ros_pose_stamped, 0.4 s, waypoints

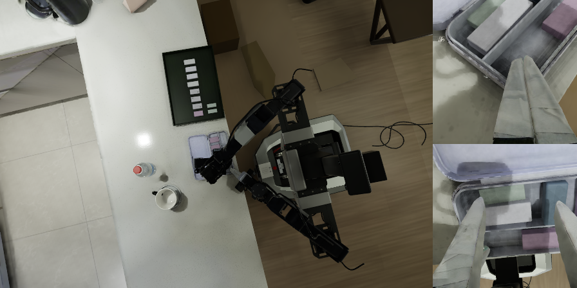R 384 -115 48, 15 -3 -99, -13 -99 1, 50. L 315 -57 21, 56 -72 -41, -79 -62 0, 0. Camera 389 -92 1234, -2 -9 -100, -97 23 0
right_pose: {position: {x: 0.3844, y: -0.1153, z: 0.0480}, orientation: {x: 0.995, y: -0.065, z: 0.076, w: 0.010}}
right_gripper: {position: 0.0503}
left_pose: {position: {x: 0.3154, y: -0.0573, z: 0.0208}, orientation: {x: 0.753, y: -0.368, z: 0.491, w: 0.237}}
left_gripper: {position: 0.0000}

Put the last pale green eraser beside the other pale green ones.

right_pose: {position: {x: 0.3845, y: -0.1002, z: 0.0378}, orientation: {x: 0.997, y: -0.021, z: 0.070, w: 0.003}}
right_gripper: {position: 0.0498}
left_pose: {position: {x: 0.3119, y: -0.0544, z: 0.0132}, orientation: {x: 0.759, y: -0.375, z: 0.478, w: 0.235}}
